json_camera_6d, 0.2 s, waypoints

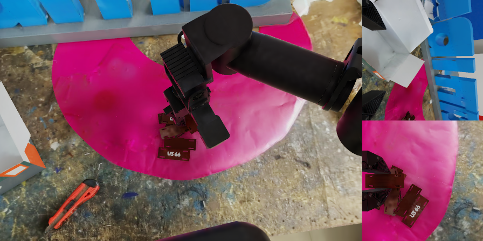R 18 -9 831, 4 29 96, -88 46 -10, 27. L -460 119 560, 22 -59 78, 97 22 -11, 103. Camera 850, -4 -29 -96
{"right": {"position": [0.018, -0.009, 0.831], "rotation": [0.468, 0.841, -0.271, -0.883, 0.459, -0.100], "gripper": 0.027}, "left": {"position": [-0.460, 0.119, 0.560], "rotation": [0.104, -0.778, -0.620, 0.969, 0.220, -0.114], "gripper": 0.103}}

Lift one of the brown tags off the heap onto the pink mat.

{"right": {"position": [0.028, -0.029, 0.837], "rotation": [0.355, 0.891, -0.282, -0.934, 0.352, -0.066], "gripper": 0.017}, "left": {"position": [-0.460, 0.119, 0.560], "rotation": [0.104, -0.778, -0.620, 0.969, 0.220, -0.114], "gripper": 0.103}}
